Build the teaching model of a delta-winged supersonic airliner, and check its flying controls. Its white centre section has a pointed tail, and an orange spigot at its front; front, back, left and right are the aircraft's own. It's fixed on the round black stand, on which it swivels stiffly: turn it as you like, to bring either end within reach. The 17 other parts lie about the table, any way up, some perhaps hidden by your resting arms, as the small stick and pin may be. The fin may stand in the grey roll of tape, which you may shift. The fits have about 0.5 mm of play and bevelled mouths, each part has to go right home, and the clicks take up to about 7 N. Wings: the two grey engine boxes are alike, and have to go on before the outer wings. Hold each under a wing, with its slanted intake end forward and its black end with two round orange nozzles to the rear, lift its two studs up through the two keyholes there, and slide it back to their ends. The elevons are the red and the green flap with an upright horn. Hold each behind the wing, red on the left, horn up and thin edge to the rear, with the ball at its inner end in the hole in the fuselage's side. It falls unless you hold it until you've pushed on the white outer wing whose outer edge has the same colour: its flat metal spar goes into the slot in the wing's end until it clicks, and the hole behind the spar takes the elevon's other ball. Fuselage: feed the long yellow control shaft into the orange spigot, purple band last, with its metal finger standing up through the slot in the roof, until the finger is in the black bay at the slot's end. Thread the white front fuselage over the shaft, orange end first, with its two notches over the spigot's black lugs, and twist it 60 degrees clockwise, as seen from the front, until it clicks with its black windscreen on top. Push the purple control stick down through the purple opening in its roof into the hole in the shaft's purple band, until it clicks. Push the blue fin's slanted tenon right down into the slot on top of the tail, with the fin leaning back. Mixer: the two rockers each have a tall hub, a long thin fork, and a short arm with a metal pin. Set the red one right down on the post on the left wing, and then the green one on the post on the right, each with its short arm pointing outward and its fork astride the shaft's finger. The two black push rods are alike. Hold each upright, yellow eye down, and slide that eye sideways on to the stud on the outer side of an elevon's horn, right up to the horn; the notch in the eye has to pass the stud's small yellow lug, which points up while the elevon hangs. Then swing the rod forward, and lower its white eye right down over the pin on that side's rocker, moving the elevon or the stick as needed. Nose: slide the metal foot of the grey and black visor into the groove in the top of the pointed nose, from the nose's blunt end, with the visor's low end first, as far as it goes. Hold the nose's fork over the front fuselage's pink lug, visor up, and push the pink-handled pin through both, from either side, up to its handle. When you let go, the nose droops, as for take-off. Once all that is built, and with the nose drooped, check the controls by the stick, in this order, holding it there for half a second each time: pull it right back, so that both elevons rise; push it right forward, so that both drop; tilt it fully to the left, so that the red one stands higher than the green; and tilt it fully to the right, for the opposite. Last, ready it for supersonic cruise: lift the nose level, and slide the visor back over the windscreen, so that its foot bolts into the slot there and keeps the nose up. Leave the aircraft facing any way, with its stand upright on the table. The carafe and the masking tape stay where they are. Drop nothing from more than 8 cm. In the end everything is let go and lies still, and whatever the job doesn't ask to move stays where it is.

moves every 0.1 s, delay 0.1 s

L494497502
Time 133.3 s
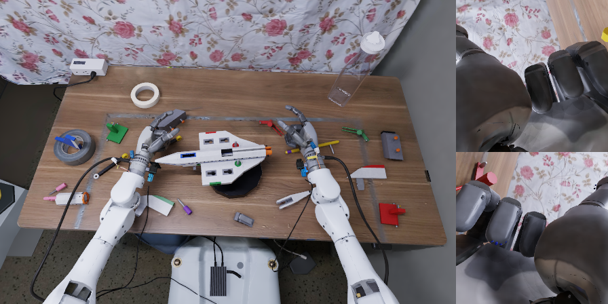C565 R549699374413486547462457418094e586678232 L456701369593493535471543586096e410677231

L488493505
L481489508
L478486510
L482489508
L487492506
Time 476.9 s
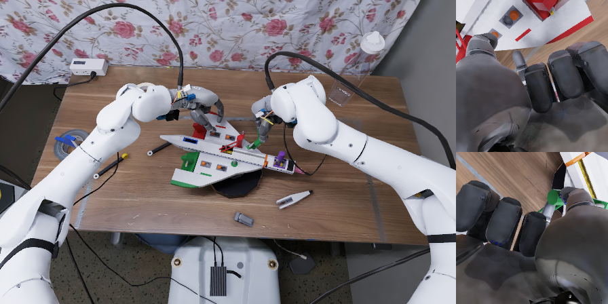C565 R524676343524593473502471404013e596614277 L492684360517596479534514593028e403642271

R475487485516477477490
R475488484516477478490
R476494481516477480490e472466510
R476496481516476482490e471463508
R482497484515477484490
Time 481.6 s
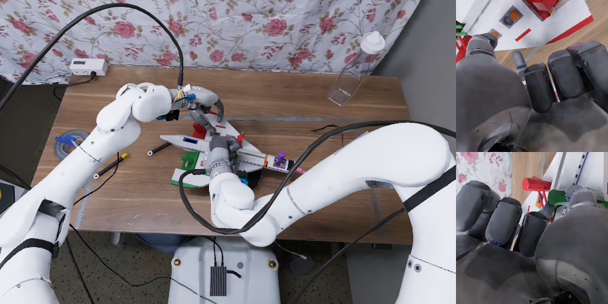C565 R506685331559569541554504416022e566587286 L492684360517596479534514593028e403642271

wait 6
R496495497
R492490494
R486484492
R484481492
R486484493
R489487495e486486497
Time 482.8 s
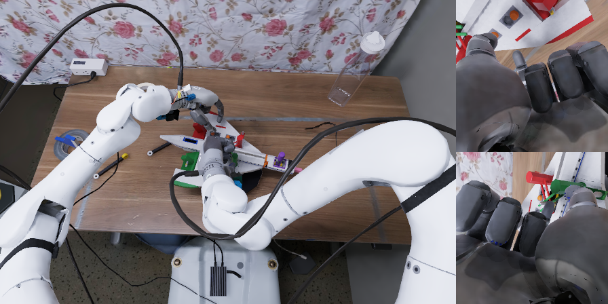C565 R501679327559569541554503416022e563585286 L492684360517596479534514593028e403642271

R494493498e490489497
R495494501
R499498501
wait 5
R498500499e499501500
R493502497498500502500e500504501
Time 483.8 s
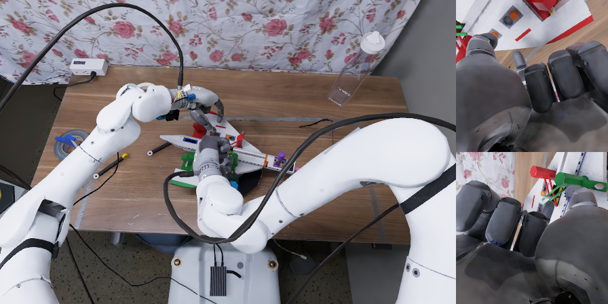C565 R499677327559569542554504416022e561583286 L492684360517596479534514593028e403642271

R487504493496501505500e503509503
R479505490494501507500e506515505
R474506487491501509500e508521505
R470506485489502512500e511525506
R466503486488503514500e513530505
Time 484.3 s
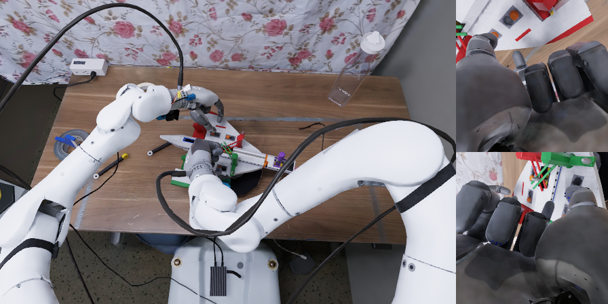C565 R490680322550580532553501415022e563590287 L492684360517596479534514593028e403642271

R464501486486503515500e515534505
R464498488485504517500e517537503
R466493491484505519500e519539501
R470490496483506520500e522542498
R476486503483508521500e524544495
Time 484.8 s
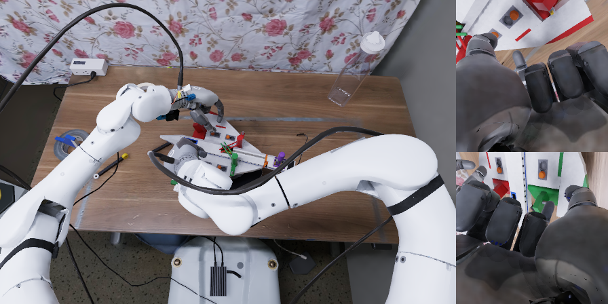C565 R473678317526596507548493413022e571606287 L492684360517596479534514593028e403642271

R484484509483509521500e525545492
R493484515484510522500e527546488
R502484522484512522500e528545483
R513486528485513521500e529544479
R524487533486514521500e529542475
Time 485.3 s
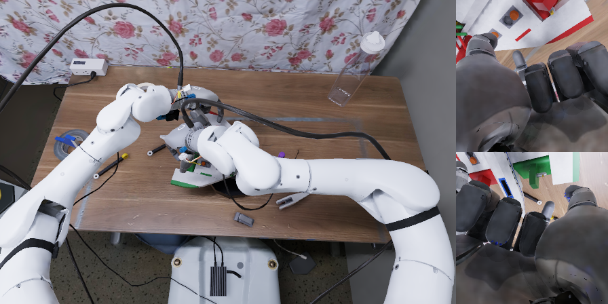C565 R471670324489597479537485408022e584626281 L492684360517596479534514593028e403642271

R535490536487515520500e530539471
R545494538489516518500e530535468
R553496538490516517500e529531465
R560499536492516516500e529527463
R566500534494517514500e529522461
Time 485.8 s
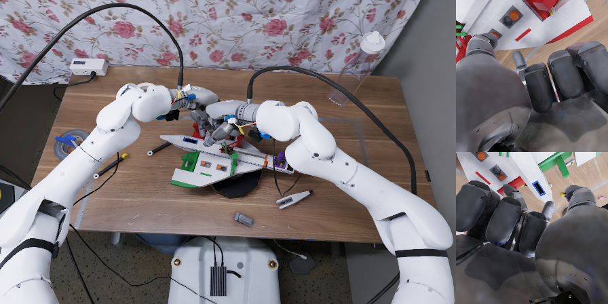C565 R492665341453583471520478405022e597642267 L492684360517596479534514593028e403642271

R570502529495516513500e527518461
R571501524496515511500e525513462
R571502520497514509500e523509463
R567500516499513507500e520505466
R563499512500512506500e518502468
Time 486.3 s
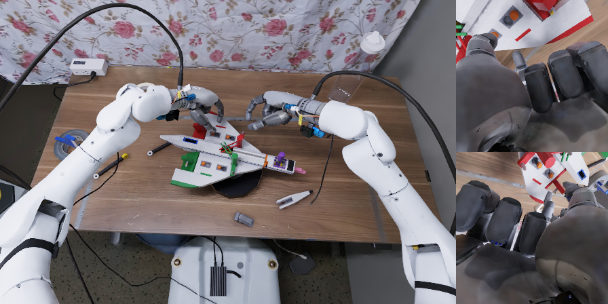C565 R524664351433571480502475403022e609648250 L492684360517596479534514593028e403642271

R557497508500511505500e516500471
R551496506501509503500e513498475
R543496504501507502500e511497479
R534496502501506502500e509497484
R525497501501504502500e506498488
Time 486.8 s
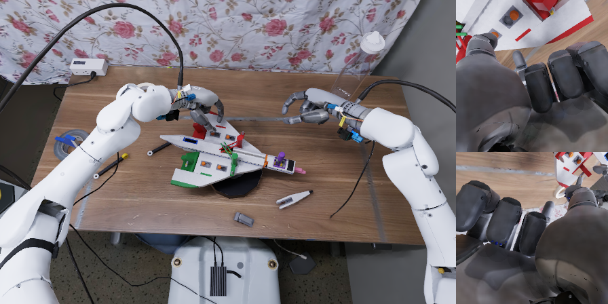C565 R546662354426567491490476403022e614648239 L492684360517596479534514593028e403642271

R515499500e504498493
R508500500e502499497
R503500500
hold
hold
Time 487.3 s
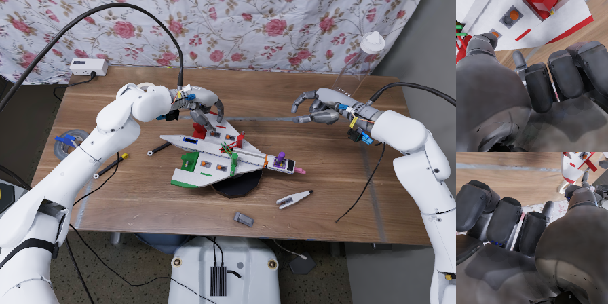C565 R549661354425566493488477403022e615649235 L492684360517596479534514593028e403642271

hold
R498499501501501503500e499504497
R492494503503503512500e495515491
R491487506505507524500e488530482
R503484508507513533500e482541470
R529486509506520538500e479544459
R558494507504526539500e477541451
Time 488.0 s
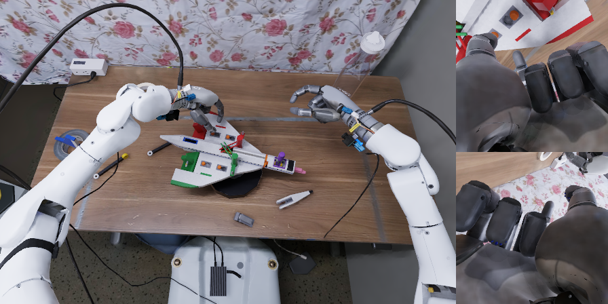C565 R550652358405528513481482403022e610660227 L492684360517596479534514593028e403642271

R579505503502529535500e477534449
R580514496500526527500e481524455
R558515493499518516500e487513469
R527509495499508506500e494505485
R507503498
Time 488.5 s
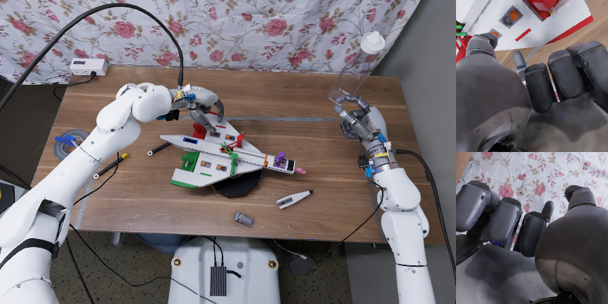C565 R579655357412490547457472414022e602671210 L492684360517596479534514593028e403642271

R500499499
hold
hold
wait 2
L498491502
L496483504
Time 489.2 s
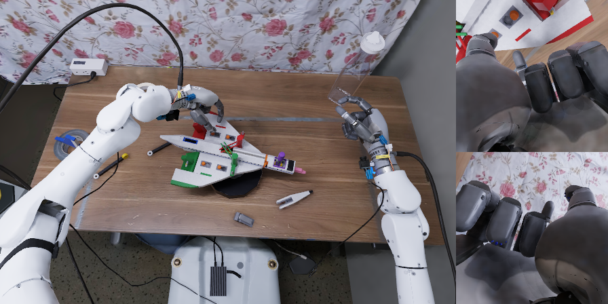C565 R579655357412490547457472414022e601672209 L492684360517596478535515593028e402641271

L493472507
L491466510
L476483516503492497500
L462503520504485493500
L448528518505479492500
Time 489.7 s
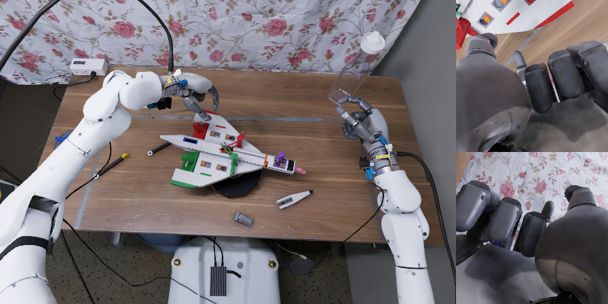C565 R579655357412490547457472414022e601672209 L483674366524596484526509596028e399639268

L445540516506477493500
L443546512506477495500
L443547509506477497500
L444548504505478498500
L445549501504479499500
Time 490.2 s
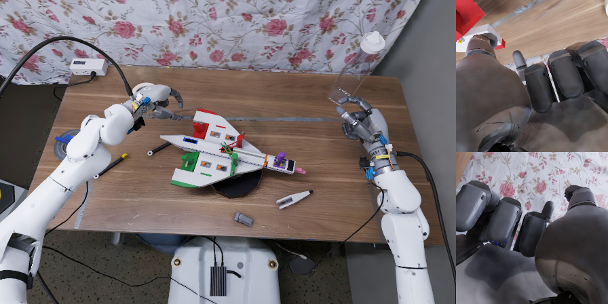C565 R579655357412490547457472414022e601672209 L456692376535593510486495599028e390648251

L452551489504479499500
L459552478506479500500
L475551468499482499500e502524466
L486549463491484496500e506521475
L496536477493490496500
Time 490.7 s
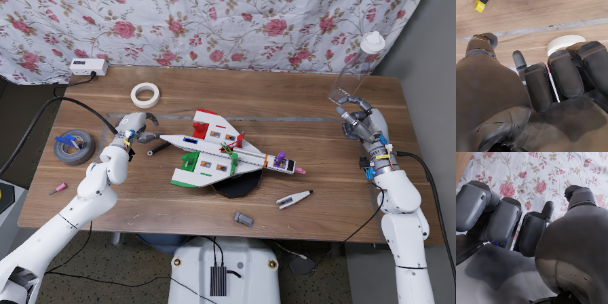C565 R579655357412490547457472414022e601672209 L437714367530592523453494588028e389656238

L500530490496495498500
L502523498
L501519499
L500510501
L500503501
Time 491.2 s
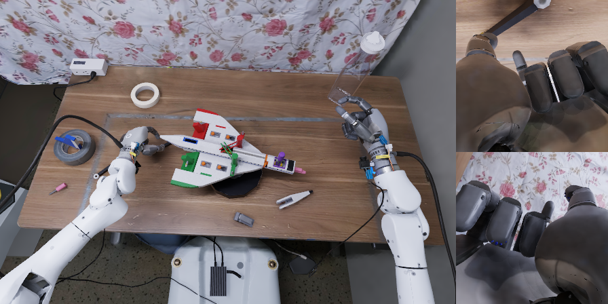C565 R579655357412490547457472414022e601672209 L438725365531593521449498586028e392661236

hold
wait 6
L501507502
L502514504500500499500
L504521504
L504524504
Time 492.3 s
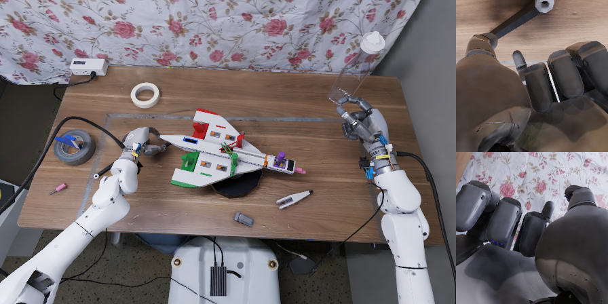C565 R579655357412490547457472414023e601672209 L439729366532592522449498586028e394663237

L505519503
L504514502
L502506502500500500491
L500502501499500500491
hold
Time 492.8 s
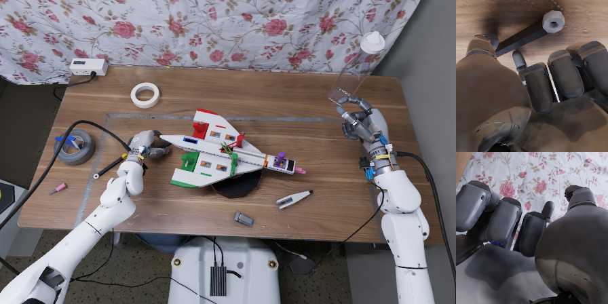C565 R579655357412490547457472414023e601672209 L441734367532592521449498586021e397665238

hold
hold
L499502499
L499502499500500500493
L499503499500500500493
L500502500500500500493
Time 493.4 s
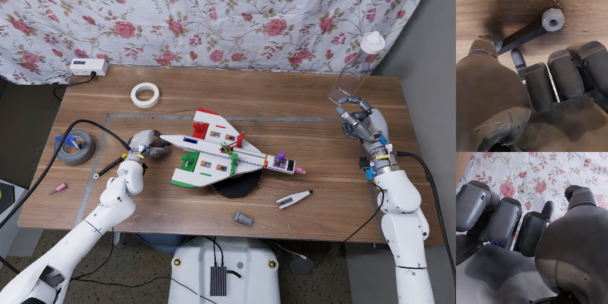C565 R579655357412490547457472414023e601672209 L440734368532592521449498586014e397665239

hold
hold
hold
hold
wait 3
L500500500500500500492
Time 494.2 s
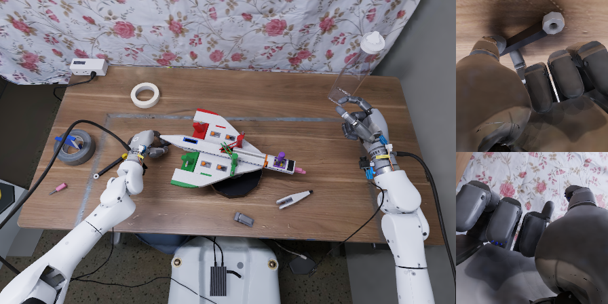C565 R579654357412490547457472414023e601672209 L440735367532592521449498586009e397665239

L500500500500500500492
hold
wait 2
L500497500
L500493500
L500484500
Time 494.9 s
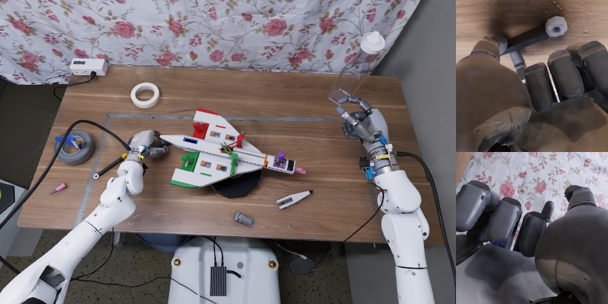C565 R579654357412490547457472414023e601672209 L441734367532592521449498586007e396664239

L499477500
L499474500
L500475500
L500485500
L500493500
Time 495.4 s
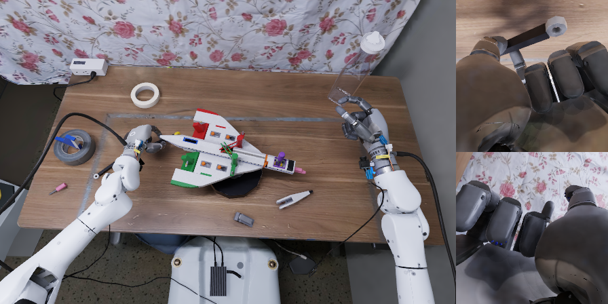C565 R579654357412490547457472414023e601672209 L440724368532592521449498586007e394662238

hold
hold
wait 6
R492498497502498497506 L500492501501501499496
R484496495504496495506 L499482503503501498496
R468493489507492490500 L497465507505502497496
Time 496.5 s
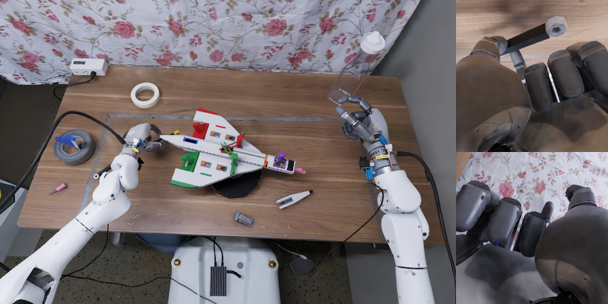C565 R577653356411491545458476413027e602671210 L440721368533592522449498586007e392660238

R457491486509489487500 L497454508507503497496
R445486481512485483500 L501440507510503498496
R439485478515484481500 L508433504512503498496
R436482476517483480500 L524436493513504497496
R435483475518482480500 L536443483512505497496
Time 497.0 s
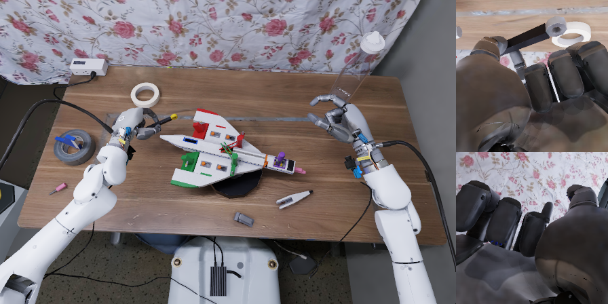C565 R551648347404513524477507403027e604669214 L443692370539585535453485587007e387656234

R436482474519482480500 L548455473510507495496
R437483473519482481500 L552459470509507494496
R442485475518484483500 L553463467510508492496
R448487478517486486500 L554463466511510491496
R458494484511490491500 L552465465512510490496
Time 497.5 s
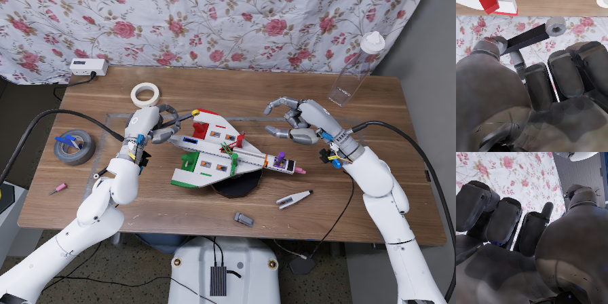C565 R522641335408539506511539409027e605666224 L468671355554573543463474589007e386657228

R465499489507493494500 L550465464513510489496
R475504495503497497500 L544470465512510489496e503507487
R482504498 L538474468511509490496e503506490
R491503500 L530480473509507491496
R496501499 L526484477507506492496
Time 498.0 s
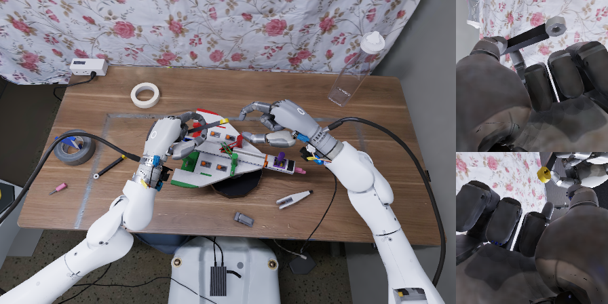C565 R511642332410544503518543412027e603667229 L488655339572552547471461587007e388660222

L518490484504504494496
L513493489503503496496
L506496494502502498496
L502499498
hold
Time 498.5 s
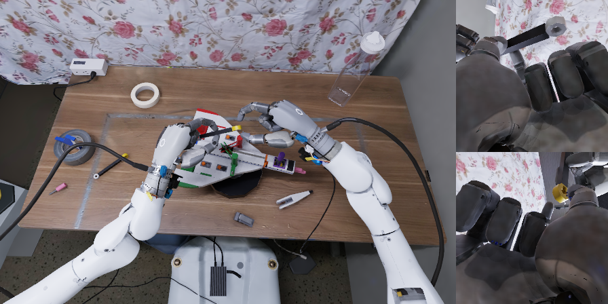C565 R511642332410544503518543412027e603667229 L493651334577545545473459587007e389662220

hold
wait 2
R493503500
R487507501501500500500
R489505500
R491504499
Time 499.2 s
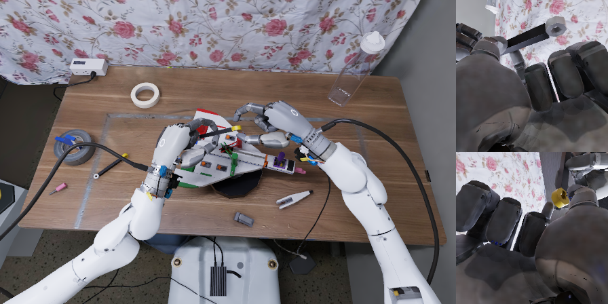C565 R507644333410544503519544412027e602668230 L493652334577545545473459587007e389662220

R491504500
R490505500
R492503500
R494502500
R494503500
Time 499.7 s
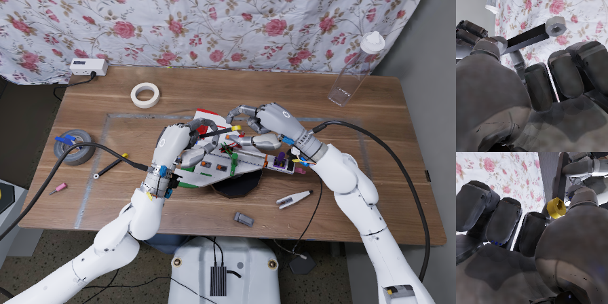C565 R503646333410544503518544412027e600669231 L493652334577545545473459587007e389662220

R493503500
R493503500
R496501500500500500471
R499500500500500500471
R500500500500500500495
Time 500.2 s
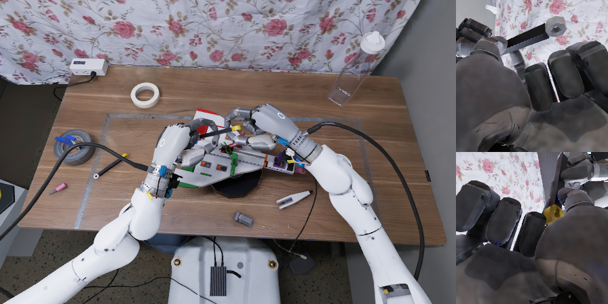C565 R501647333410544503518544412007e599670231 L493652334577545545473459587007e389662220

R500500500500500500495
R500500500500500500495
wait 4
L500500500500500500518
L500500500500500500518
L500500500500500500513
hold
hold
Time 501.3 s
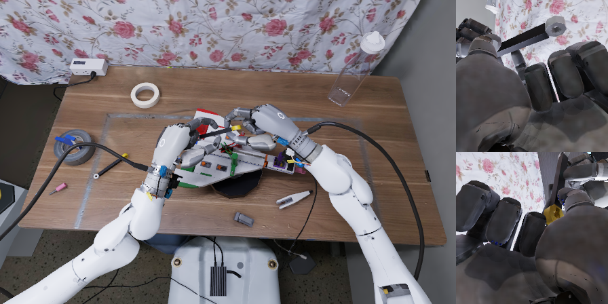C565 R501647333410544503518544412007e599670231 L493652334577545545473459587020e388661220

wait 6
L493496495
L486491491
L479487487
L475486487500500500500
L464492502494499493500
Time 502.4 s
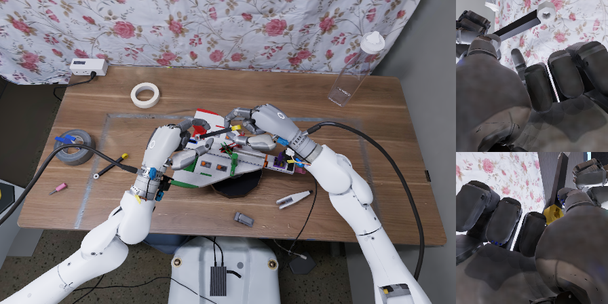C565 R501647333410544503518544412007e599670231 L486647331578544545472460587020e384657216

L455498517489498487500
L441504530486497483500
L435504535485498479500
L430504535486498478500
L430504533487499477500
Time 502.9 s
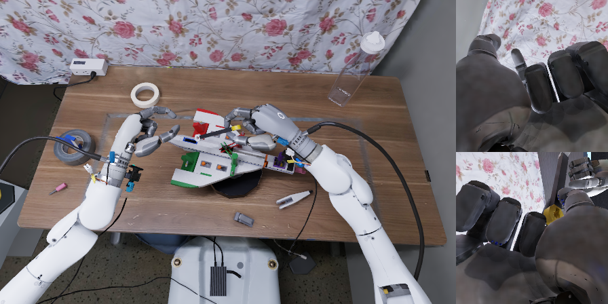C565 R501647333410544503518544412007e599670231 L460648343590527536465495593020e383654210

L435503529489499479500
L440502526491499481500
L452499520494499484500
L460500516496499487500
L473499511498500491500
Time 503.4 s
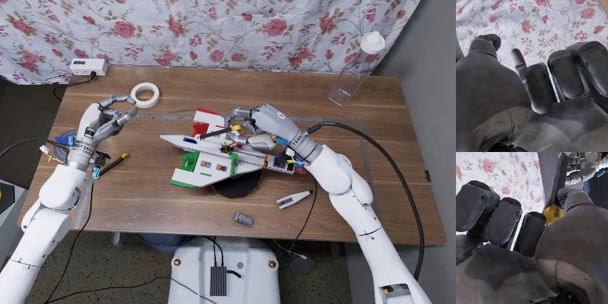C565 R501647333410544503518544412007e599670231 L434651354595502533468522592020e386658211

L481499508499499494500
L491498504500499497500
L497499501
hold
hold
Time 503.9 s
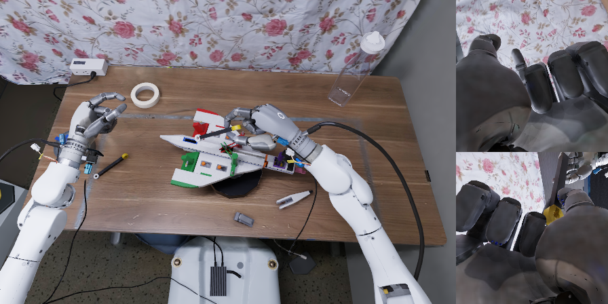C565 R501647333410544503518544412007e598671230 L430651356594497534468525592020e387660213

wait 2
R500498498499500505495
R500496496497501509495
R500495493493502516495 L509498495501502497507
R500493490490502521495 L517497490503504494507
R500493486487502526495 L532496481506508490500
R500491484486503530495 L542496475508510486500
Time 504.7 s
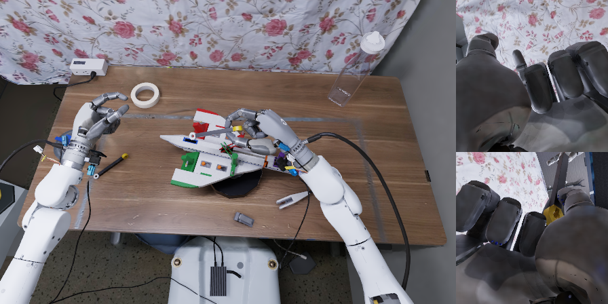C565 R501642330401515503503537407007e591677222 L435649352595488528475522594026e391664212

R500492482485503531496 L553495467509512482500
R499492481484502532496 L560494462510513480500
R500492482485502529496 L564493459510513479500
R499493483486501526496 L564492459509513478500
R500494487488501521496 L558492463507512481500
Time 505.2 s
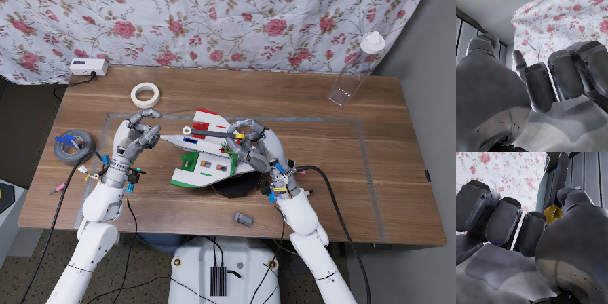C565 R502636322407465510486510402007e578684206 L463644333589454503501509600026e406677210

R499496489490500517496 L552493467506511483500
R500497492493500512496 L542490476504507488500
R499498494495500508496 L536489484502505492500
R500499497498500504496 L523487491502502496500
L516488495
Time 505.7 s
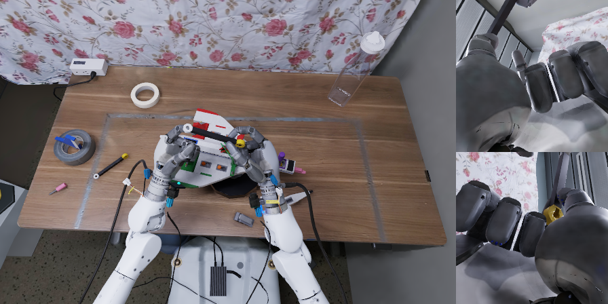C565 R502635319415449515485497401007e570686198 L482640322579439490513501599026e420684209

L508492498
L504497499
hold
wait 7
L506495499501499500500
L513491499502498500500
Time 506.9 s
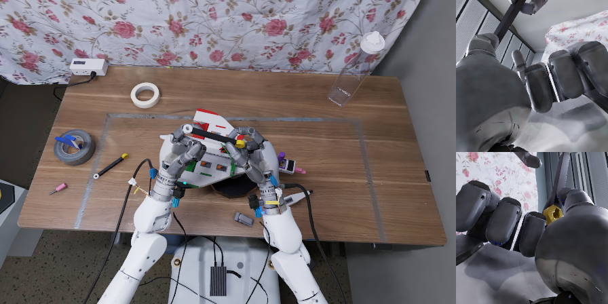C565 R502635319416448515485497401007e570686198 L484638322579439490512500599026e422685210

L518486497
L518484497502499499500
L515487497
L510490498
L505495499500500499472
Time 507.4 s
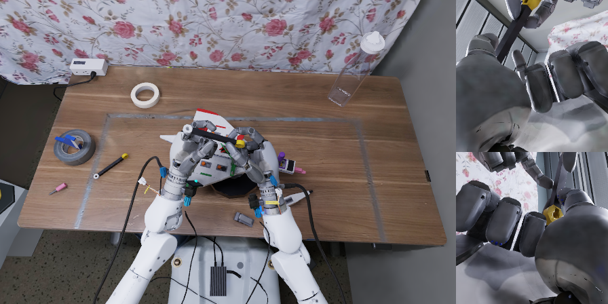C565 R502635319416448515485497401007e570686198 L492632321578439490511498599026e426686211

L502497499500500499472
L500499500500500500495
L500499500500500500495
L500500500500500500495
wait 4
R499501500500500499519
R499501500500500499519
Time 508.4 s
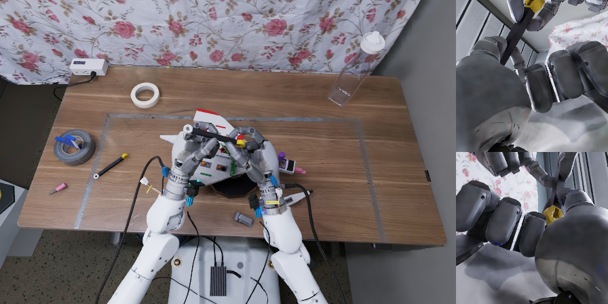C565 R503635319416448515484497401008e570686198 L492632321578438490511498599007e426686211

R499500500500500500513
hold
hold
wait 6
R508505499
R516510498
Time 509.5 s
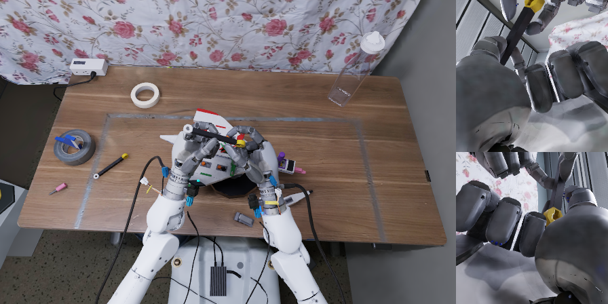C565 R503635319416448515485497401020e571685198 L492632321578438490511498599007e426686211

R525517499
R529520500499500498500
R533517517495501497500
R534512533492501497500
R530505551490501497500
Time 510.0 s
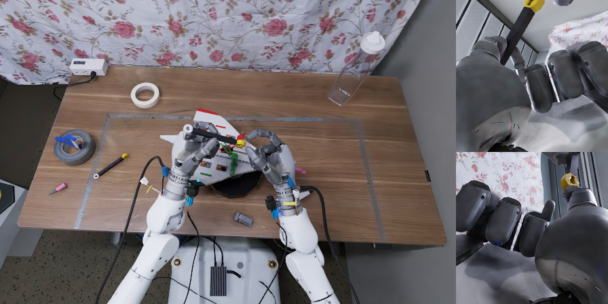C565 R518643324416450519485490402020e577684199 L492632321578438490511498599007e426686211

R526500561489500496500
R521502566484499501500
R519504567480500506500
R512512559475499510500
R510515551472498512500
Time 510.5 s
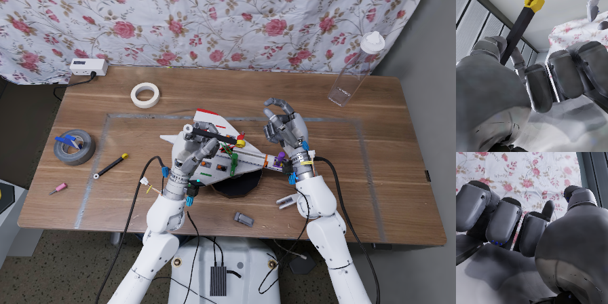C565 R528649355420452534489455411020e582682215 L492632321578438490511498599007e426686211

R506518539471495511500
R505517532472493509500
R499510527477493505500
R494503525482493502500
R484491521491496501500
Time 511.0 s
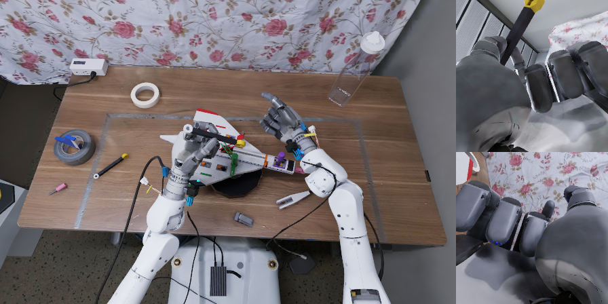C565 R527659370422459547508418443020e582680231 L492632321578438490511498599007e426686211

R480483520
R478485512
R482490507
R492496504
R496498501
